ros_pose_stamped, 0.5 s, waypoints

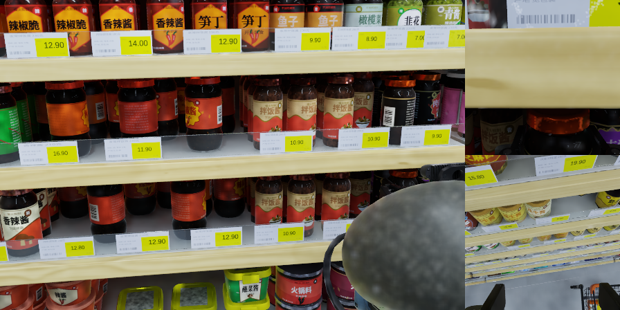R 371 -458 -123, 49 1 -87, -1 -100 -2, 88. L 496 218 -87, 99 16 2, 16 -99 0, 59. Camera -376 527 236, 96 2 -29, 2 -100 -1
right_pose: {position: {x: 0.3713, y: -0.4582, z: -0.1235}, orientation: {x: -0.968, y: 0.005, z: -0.251, w: 0.008}}
right_gripper: {position: 0.0876}
left_pose: {position: {x: 0.4965, y: 0.2176, z: -0.0870}, orientation: {x: -0.699, y: -0.056, z: -0.711, w: 0.055}}
left_gripper: {position: 0.0586}

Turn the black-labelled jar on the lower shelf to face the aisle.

left_pose: {position: {x: 0.4954, y: 0.2190, z: -0.0879}, orientation: {x: -0.673, y: -0.186, z: -0.690, w: 0.189}}
left_gripper: {position: 0.0457}
